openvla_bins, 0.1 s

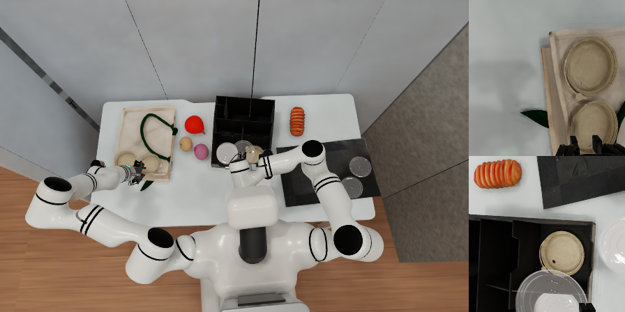R 33 26 1207, 3 -6 100, -2 100 6, 3. L -367 62 1214, 7 0 100, 14 -99 -1, 23. Camera 1278, -1 -34 -94

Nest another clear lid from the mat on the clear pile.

124 129 128 128 128 128 0 128 128 128 128 128 128 93
